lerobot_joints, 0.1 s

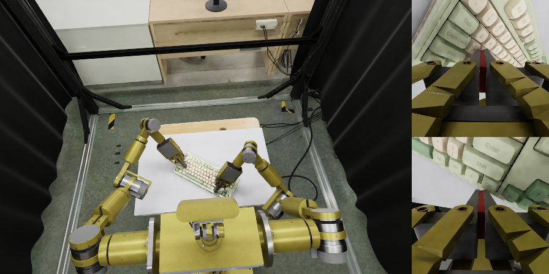R joints -68 99 -133 104 45 -110 -103, 310 -56 53, -29 49 -82, -27 -87 -42, 0. L joints -138 -101 117 -54 -49 102 -44, 473 114 54, -32 -48 -82, 21 -88 43, 0. Camera -102 0 1312, 51 -2 -86, -7 -100 -2
{"right_j1.pos": -68.5, "right_j2.pos": 98.8, "right_j3.pos": -132.6, "right_j4.pos": 104.0, "right_j5.pos": 45.1, "right_j6.pos": -109.7, "right_j7.pos": -103.5, "right_grip.pos": 0, "left_j1.pos": -138.1, "left_j2.pos": -100.6, "left_j3.pos": 117.1, "left_j4.pos": -54.0, "left_j5.pos": -49.4, "left_j6.pos": 102.2, "left_j7.pos": -43.8, "left_grip.pos": 0}

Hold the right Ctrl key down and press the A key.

{"right_j1.pos": -68.4, "right_j2.pos": 98.5, "right_j3.pos": -132.9, "right_j4.pos": 103.9, "right_j5.pos": 45.1, "right_j6.pos": -109.4, "right_j7.pos": -103.4, "right_grip.pos": 0, "left_j1.pos": -138.6, "left_j2.pos": -100.1, "left_j3.pos": 118.5, "left_j4.pos": -53.2, "left_j5.pos": -50.7, "left_j6.pos": 101.3, "left_j7.pos": -43.9, "left_grip.pos": 0}
